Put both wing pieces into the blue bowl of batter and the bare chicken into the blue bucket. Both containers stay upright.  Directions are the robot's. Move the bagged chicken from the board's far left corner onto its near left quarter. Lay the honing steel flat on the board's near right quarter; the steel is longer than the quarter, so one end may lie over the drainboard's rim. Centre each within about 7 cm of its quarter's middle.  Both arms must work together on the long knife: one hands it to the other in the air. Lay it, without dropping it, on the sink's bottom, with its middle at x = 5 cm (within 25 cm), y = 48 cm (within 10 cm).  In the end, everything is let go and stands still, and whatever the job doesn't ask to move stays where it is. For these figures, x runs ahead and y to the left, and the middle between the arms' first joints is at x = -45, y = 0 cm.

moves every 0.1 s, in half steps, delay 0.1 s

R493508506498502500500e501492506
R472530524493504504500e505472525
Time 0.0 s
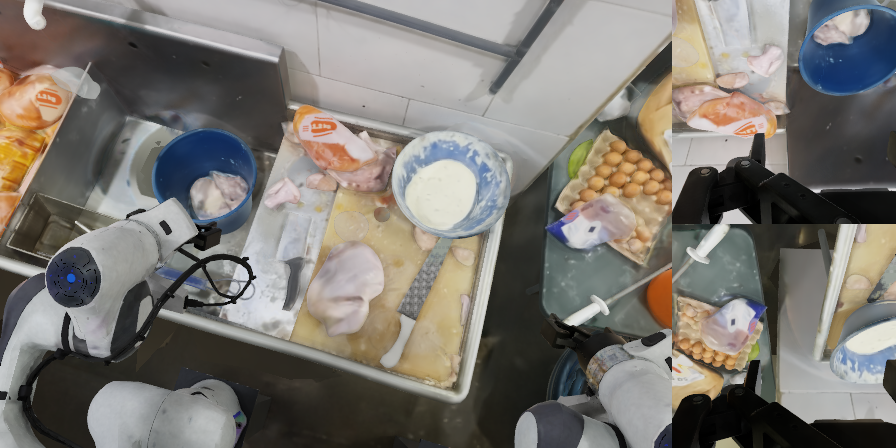C572 R607722278514587547403502526088e553678137 L435721326513587548403500526088e408680177

R439566548483510508500e512444557
R395610574474516512500e518412594
R354652591466520515500e526388633
R320692587459522517500e530378669
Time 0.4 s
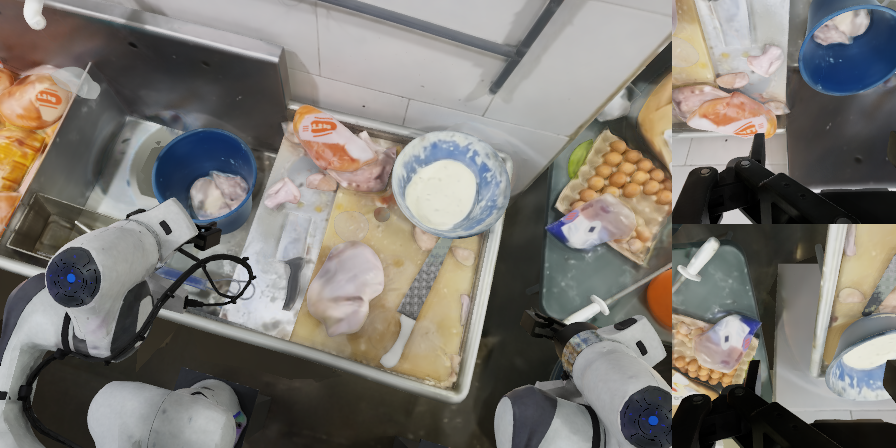C572 R598731282514591540405502530088e554674143 L435721326513587548403500526088e408680177

R364650564468516513500e526404640
R350664542466516513500e525414654
R332670515465518516500e522430659
R303682489463520516500e517442666
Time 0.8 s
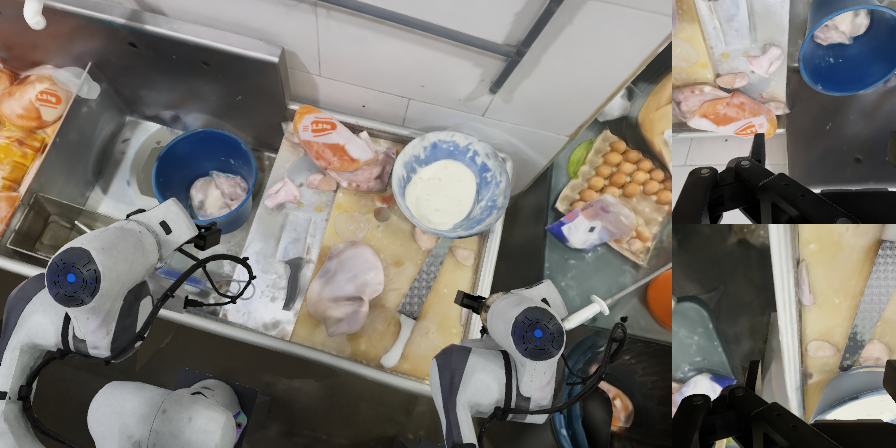C572 R573760289512598519408504538088e557659164 L435721326513587548403500526088e408680177

R346632490472514514500e513460630
R354622476474514512500e510470625
R377600471478514513500e509480609
R398576473482512510500e506486585
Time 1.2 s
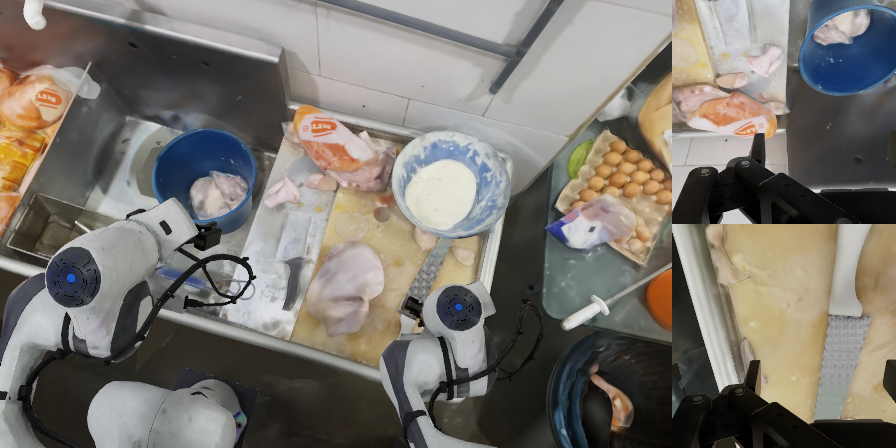C572 R553779285509600504409506542088e558654180 L435721326513587548403500526088e408680177

R427548483490510508500e504492558
R456520497495508507500
R475502507499506506500
R483496508501506504500
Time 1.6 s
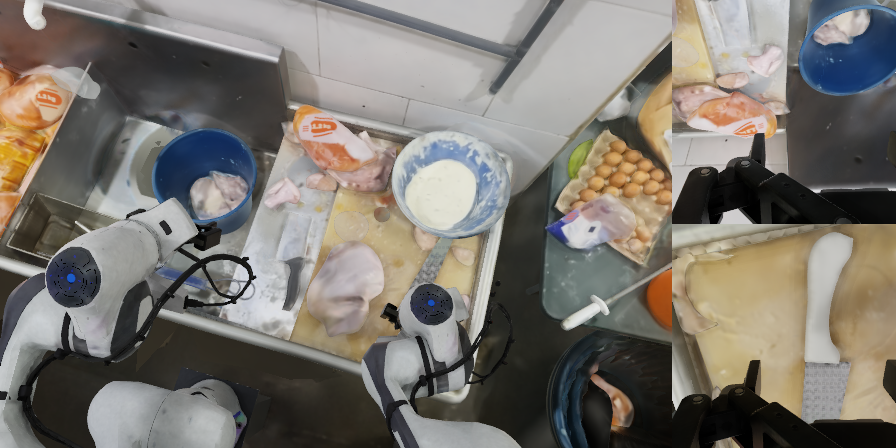C572 R544788281506600497410507544088e558653189 L435721326513587548403500526088e408680177

R485494507503506503500
R485496507501506504500
R487496505
R489498504
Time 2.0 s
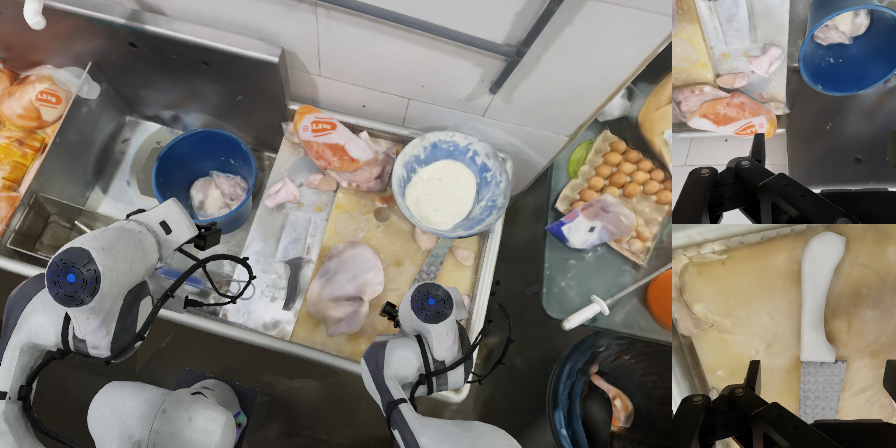C572 R543787282505600498411506545088e558653189 L435721326513587548403500526088e408680177

R494500501
hold
hold
hold
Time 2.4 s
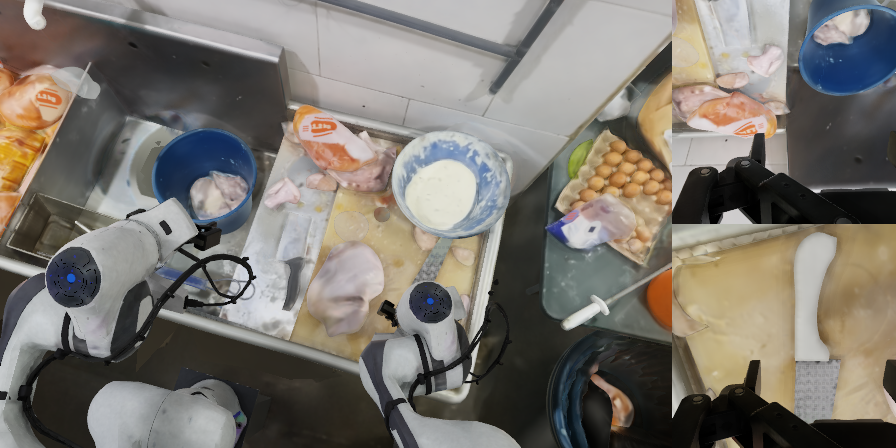C572 R542787282505600498412505546088e558653189 L435721326513587548403500526088e408680177

hold
hold
hold
hold
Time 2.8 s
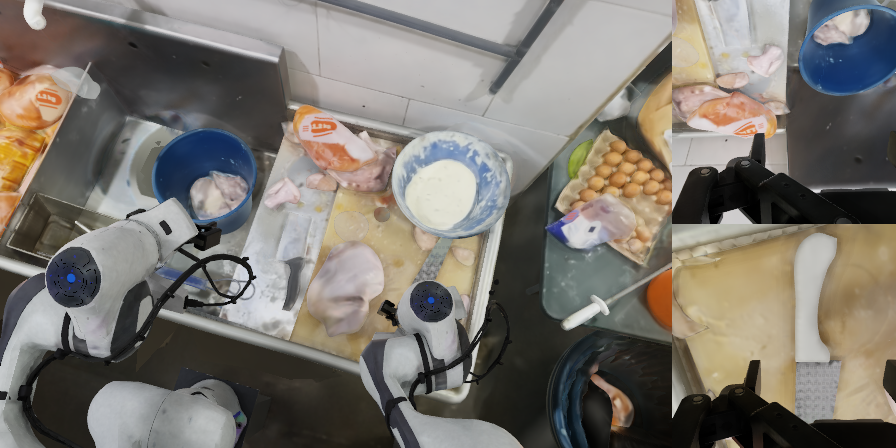C572 R542787282504600498412505547088e559652190 L435721326513587548403500526088e408680177

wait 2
R500530500500498498478
R500558500500498498478
R500558500502498498478
R505570497500498498493
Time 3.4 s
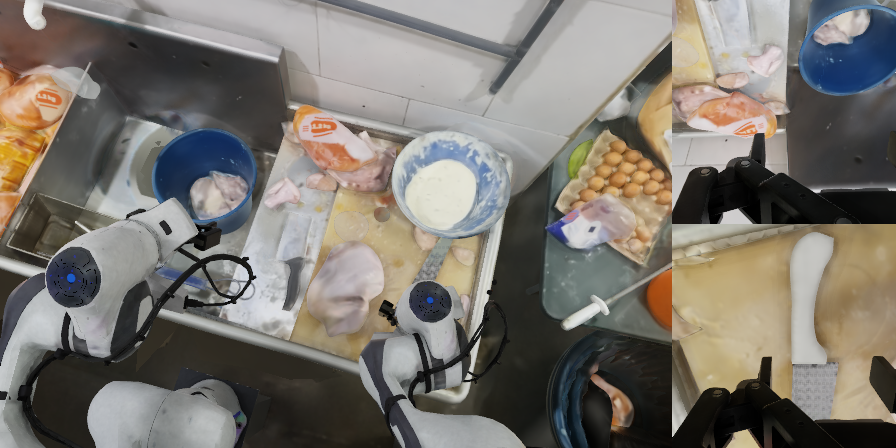C572 R541791283503600498412504546066e559652194 L435721326513587548403500526088e408680177

R511568496
R516564499501498494500
R516552499501498494500
R514544497501498494500
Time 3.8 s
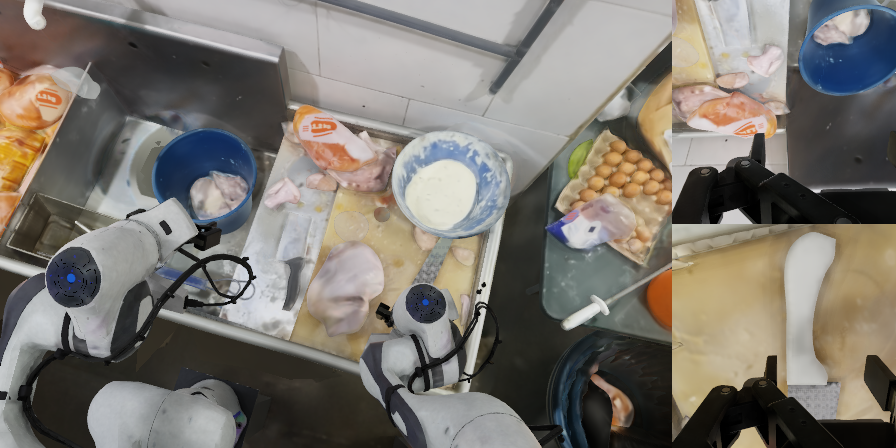C572 R540799282503600497411504546066e561652203 L435721326513587548403500526088e408680177

R514536497
R514530499503498495500
R512526499503498495500
R512524499503498495500
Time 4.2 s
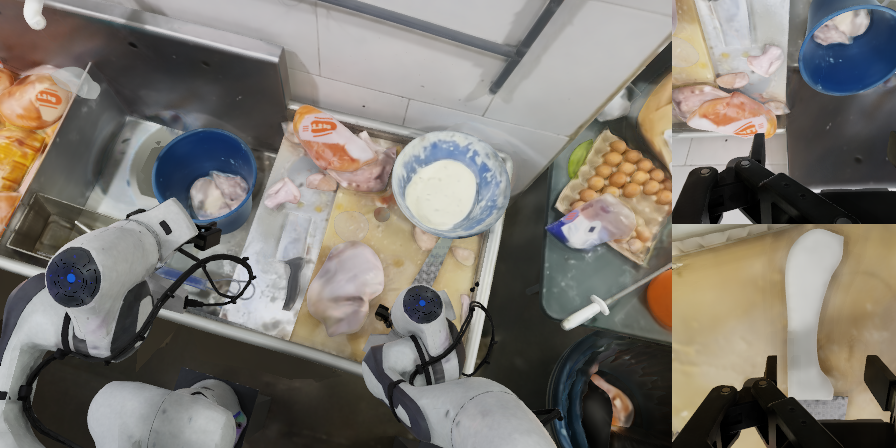C572 R541804282503600496412504547066e562653210 L435721326513587548403500526088e408680177

R512524497503498495500
R512524497
R512518497
R510514498
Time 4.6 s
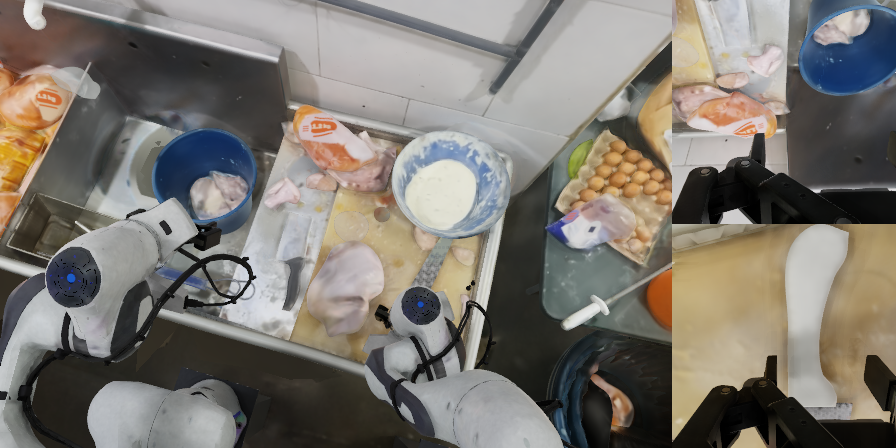C572 R541806282503600497412505547066e563654213 L435721326513587548403500526088e408680177

R510510498
R510506498
R510504500503496497500
R510502500503496497500
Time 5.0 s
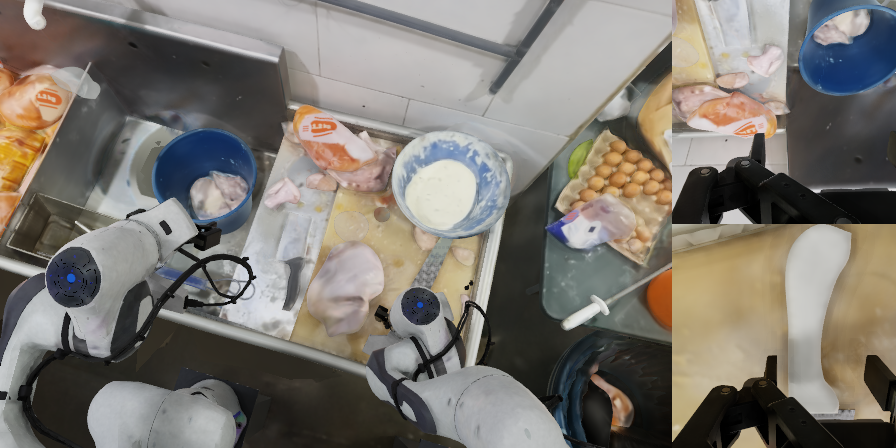C572 R541808282503600496412505547066e564654215 L435721326513587548403500526088e408680177

R512502499503496497500
R512502497
R512504497
R507504494502498498460
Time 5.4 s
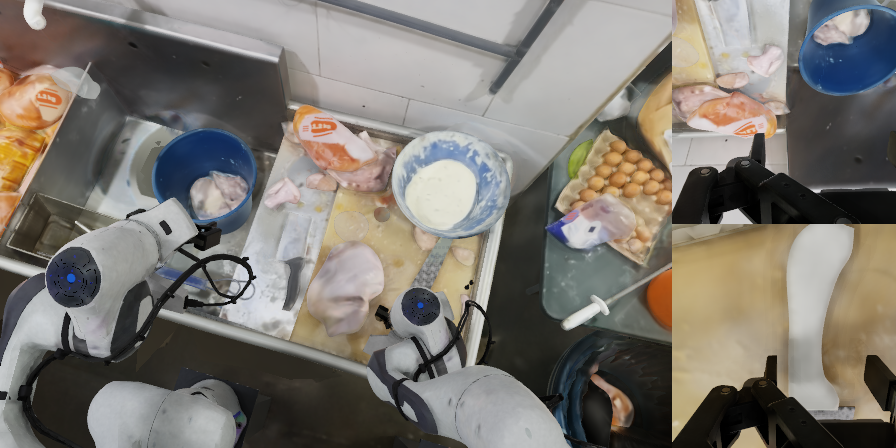C572 R541808283504600498411505545066e564654215 L435721326513587548403500526088e408680177

R505502495502500498460
R501500496500500498460
R500500498500500500460
R500498500500500500461
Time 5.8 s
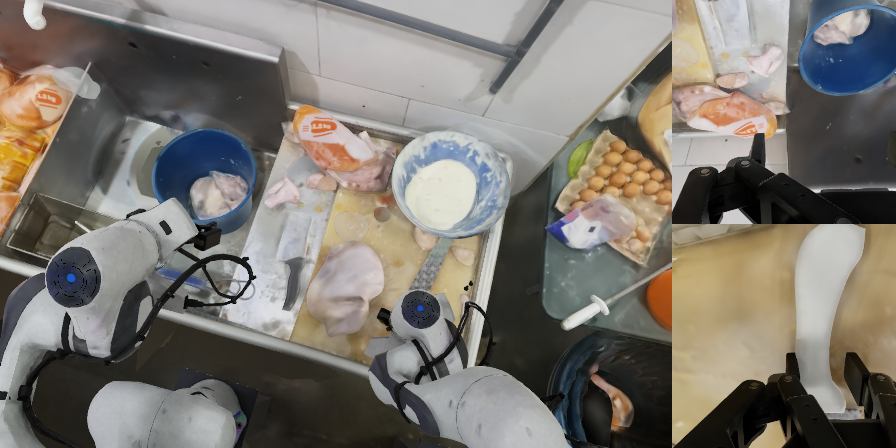C572 R542808282505600498411505545038e564654215 L435721326513587548403500526088e408680177

R500498500500500500461
R500498500500500500461
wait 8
R499476496495500503490
R496454493487500507490
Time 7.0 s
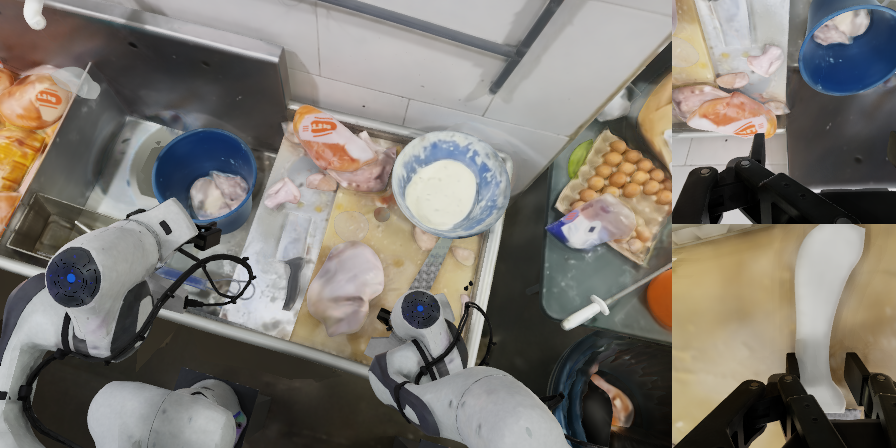C572 R542808282504600498411505546038e564654214 L435721326513587548403500526088e408680177

R486440472485498507490 L513510495493504487500
R475426458489496504490 L525520491486508474500
R462430435492496502490 L534526487480510465500
R455438413496496499490 L540530485478514462500
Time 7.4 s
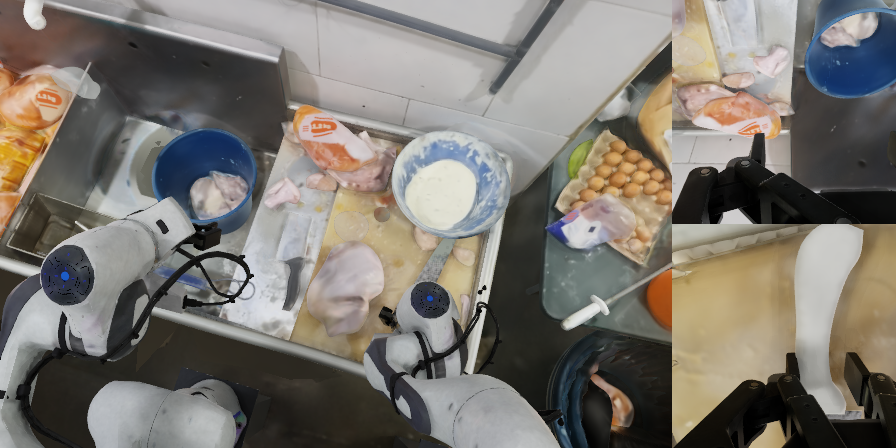C572 R541803280500600491412504547038e562653207 L436722325518587545404506526088e407680178

R459450413 L540526487480514465500
R466444417504496499490 L542524487480514465500
R472436424507496503490 L542522487478514464500
R477440439507498505490 L536518488481512469500
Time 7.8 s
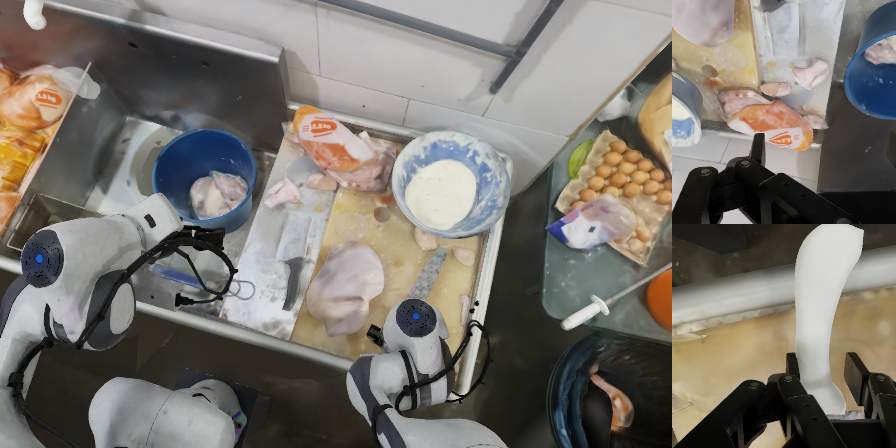C572 R533796267500599489412505547038e558653189 L442726323537586535408528529088e400679182

R481422461511496514490 L534518489481512469494
R488406480515498523490 L536516488481514467494
R490406490514498526490 L534514489483512469494
R489398498516498529490 L534516489483514467500
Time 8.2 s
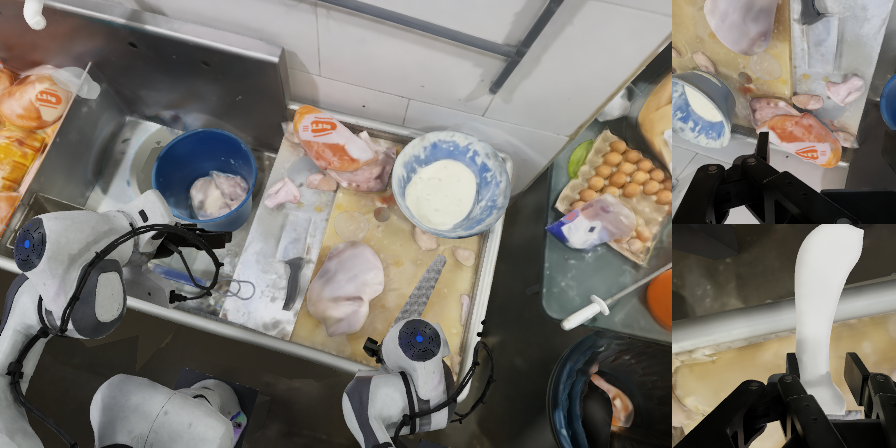C572 R531786263494600494412497547038e560656171 L446730321551582526415544529082e394678185

R486394503517496533490 L536516488481514467500
R484406503517496531490 L534514489483512469500
R484406510520496535490e530552400 L538518488480514465500
R481408514520498539490e526550411 L542520487480514461500
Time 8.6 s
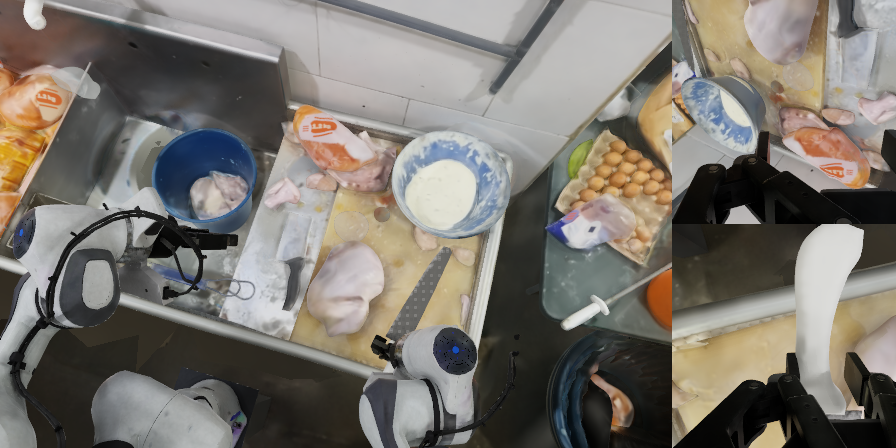C572 R531774265481598502414482547038e564661157 L450732320564575517424559528082e389677190

R479412525524498544490 L546524484477516458500
R479414535526500548490 L548526484476516454500
R477422548531500549490 L550528483474516454495
R475430556533502550490 L550528483474516452495
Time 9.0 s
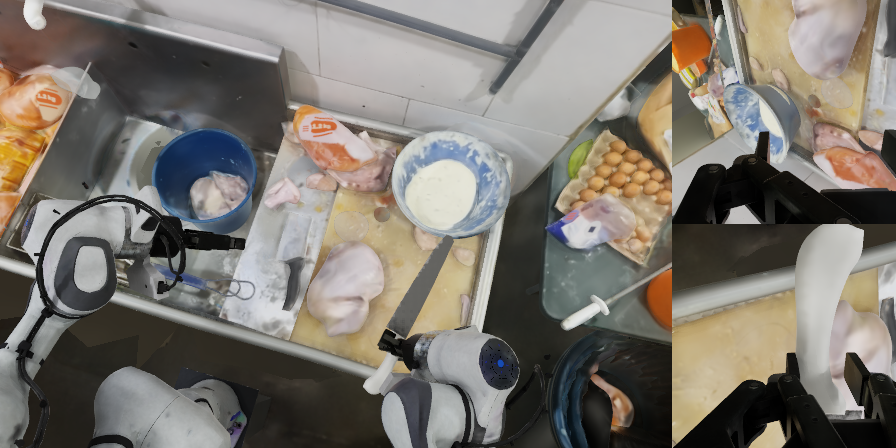C572 R529764269464593511419463546038e567665150 L455736318578562506439575525082e383676197

R473444565535502550490 L552528483474516452495
R474454571533504550490 L552528483475516452500
R475464575533504548490e554466562 L555526482476516454500
R476472581530504547490e549454588 L557526482476516454500e466486609
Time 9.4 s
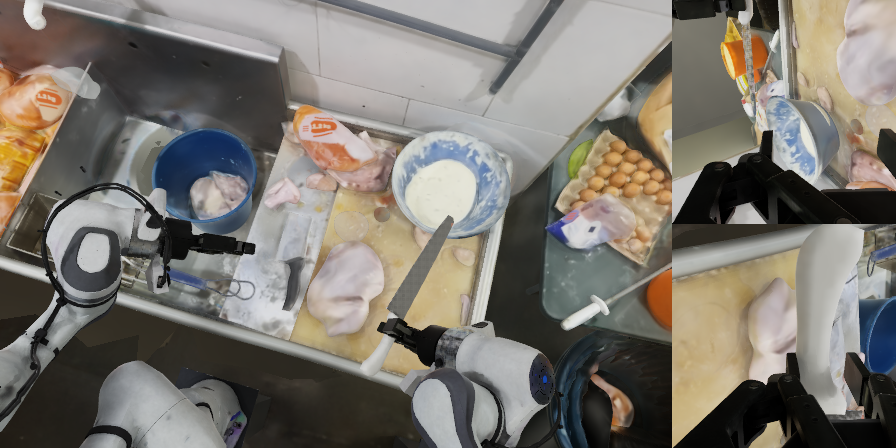C572 R526755279441575530435434538038e575664152 L462741315592539492463591517077e375676210

R478480589530504545490 L559522481476516456500e469488613
R481484594528506543490 L560522483477514458500
R481480602528506543490 L558520486480514463500
R483478610527508541490 L557516488483512467500
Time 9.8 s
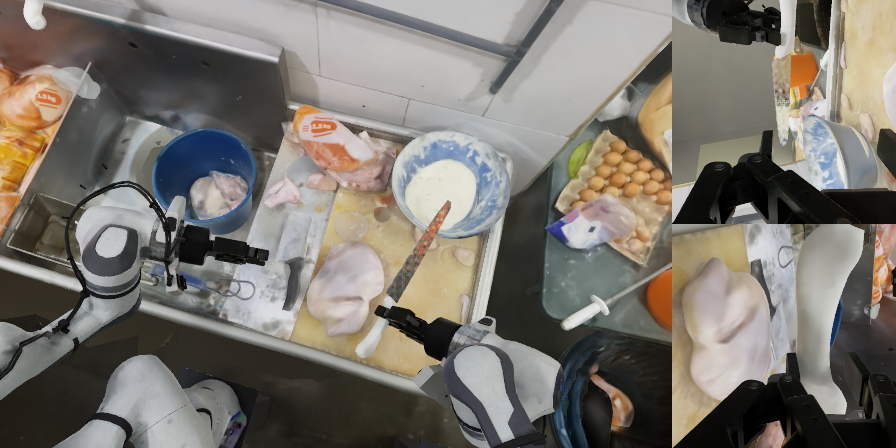C572 R524754287428557540452418530038e580660160 L470745312597519484482598508077e370676222

R481476612530508543490 L555510490486510472494
R479474615532508542490 L553506491489508478494
R482474616532508542490 L555502490494506483495
R486478616532508542490 L558498492497502488500
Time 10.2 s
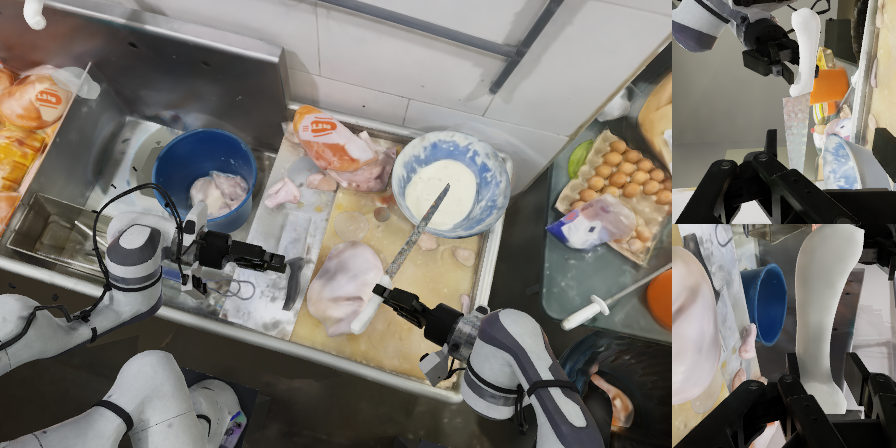C572 R522751298420533550473406519038e581654177 L479747309597504478496600500071e366678235

R491484594525506529490 L544498497498500492500
R495490581521506520490 L546498496
R496490566515504515490 L547500492
R494482557515504513490 L549500490
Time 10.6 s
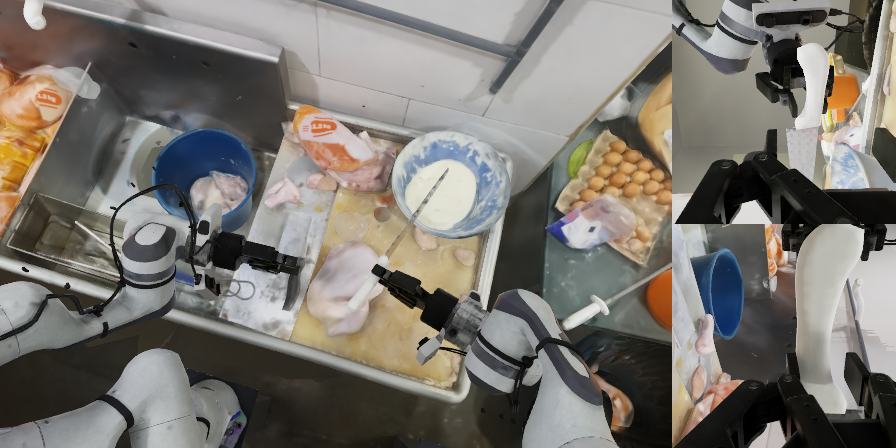C572 R521750308417515554489401510038e577652194 L485747308597501476499600499071e366678241

R494480550515504513490 L548500488e503500522
R497480546515506511490 L544498486e504500520
R499482543514504509490 L538496488
R498484539512504508490 L534498489
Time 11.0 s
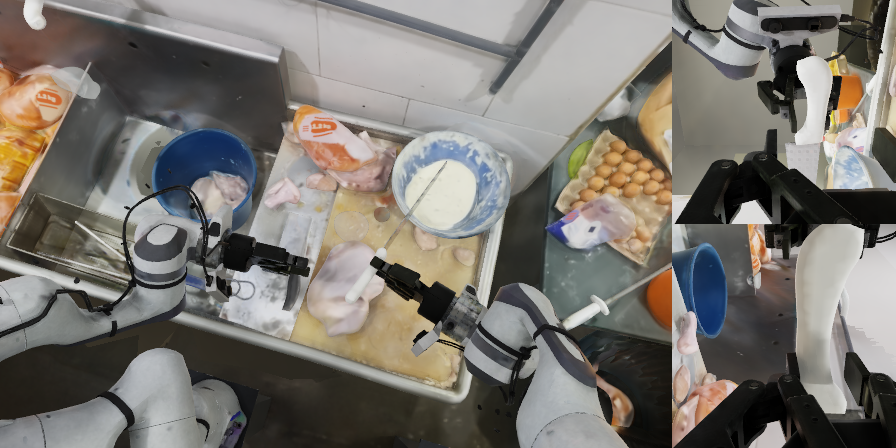C572 R520749311417508555495400507038e576652200 L490747307597500476500600498071e366678245

R500486539512504508490 L532500489
R500486539512504508490 L530500489
R500486539512504508490 L532500489
R499488535511504506490 L527500490
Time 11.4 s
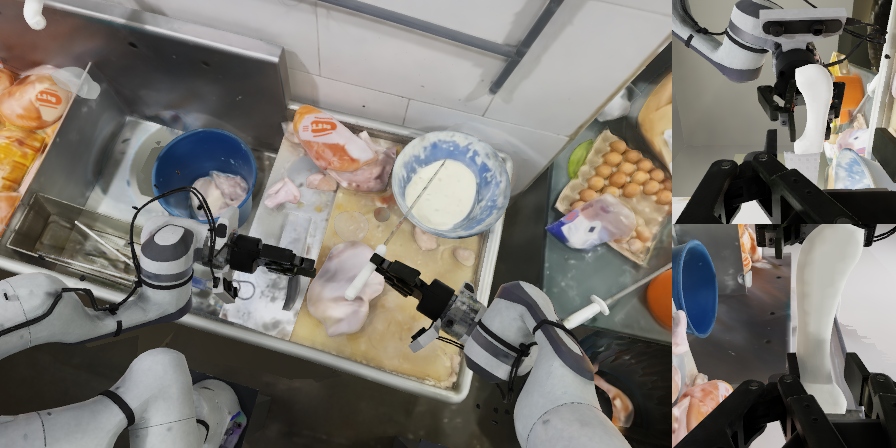C572 R520749313417504556498400505038e575652203 L493747307597500477499600498071e366678247

R501490533511504504490 L521498491
R500490529509504502490 L515498493
R502488528509504502490 L513496493
R502486526509504502490 L511496494
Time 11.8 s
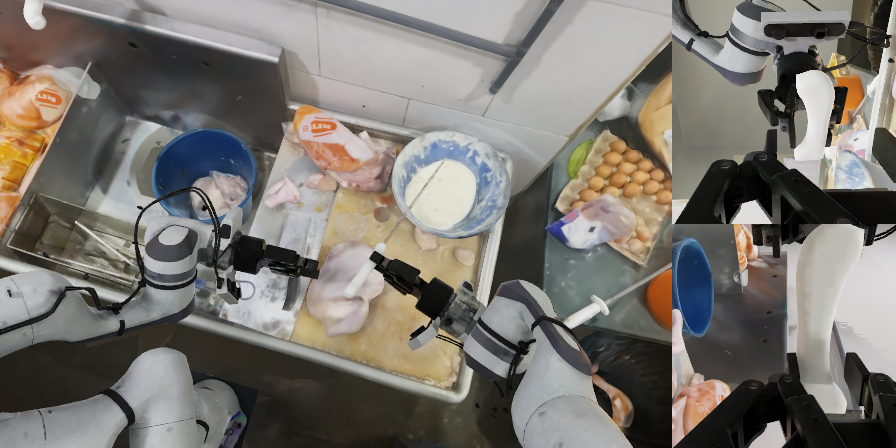C572 R520749314417503556499400504038e574652205 L495748306597500476499600498071e367678248

R502486526509504502490 L511496494
R501490522507502503490 L511498494
R499496516 L507496494
R500502508 L503496497
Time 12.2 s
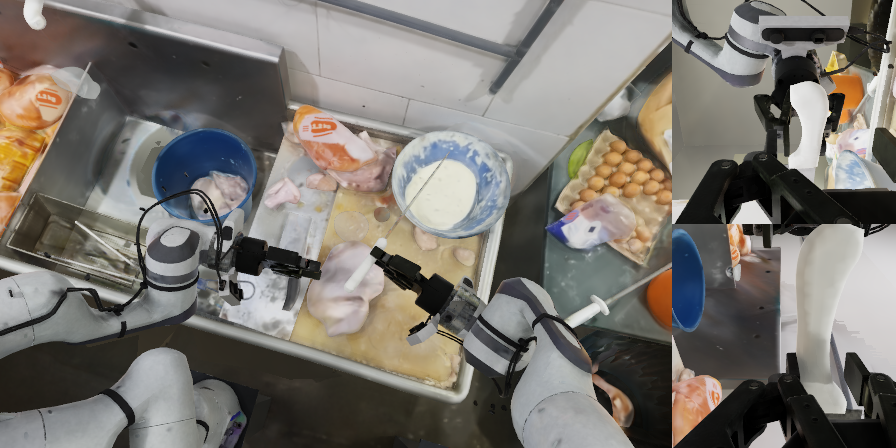C572 R520747316418500557500400501038e574652206 L496748306597501477499600499071e367678248

R501502504 L500494500
L500494502
L498494502
R501496496 L498494502
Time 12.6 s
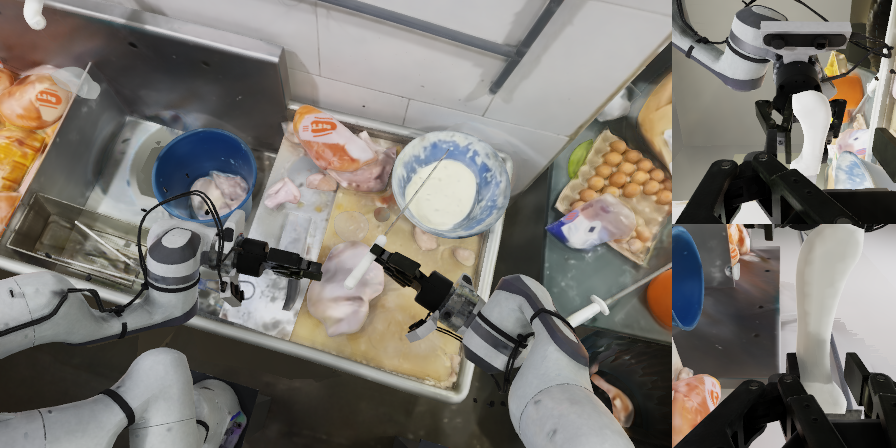C572 R520748318418500557500400500038e573653209 L496748305597501477499600499071e367678248

R501496496 L498494502
R499496496 L498494502
R501496496 L498496502
R501496496
R501496496
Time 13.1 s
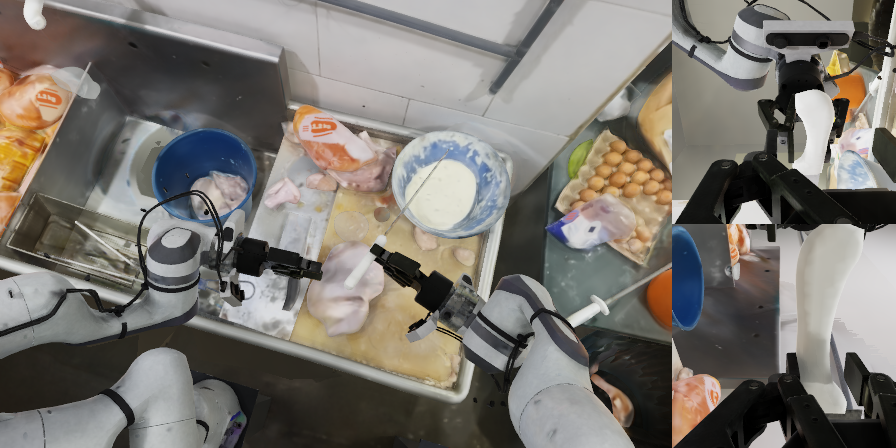C572 R520748318418500557500400500038e573653209 L496747306597500477500600499071e366679248

R501496496
R501496496
R501496496
R501496496 L520502496
R501496496 L541502491500504500500
R501496496 L561500487
R501498496 L570500483502508500500
